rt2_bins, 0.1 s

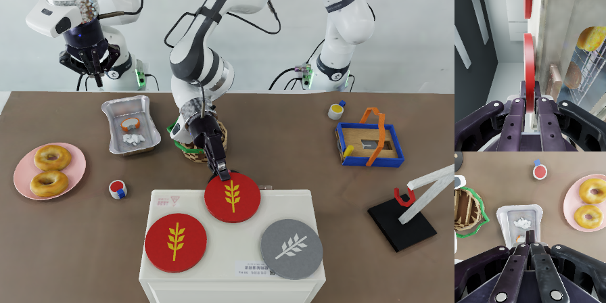R 442 -305 325, 1 0 -100, 23 -97 0, 0. L 625 -17 200, 94 33 -3, -2 -2 -100, 11. Camera 1059 -40 887, -59 4 -80, 2 100 3

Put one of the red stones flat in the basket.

0 128 128 128 128 128 128 255 128 128 128 128 128 128 255
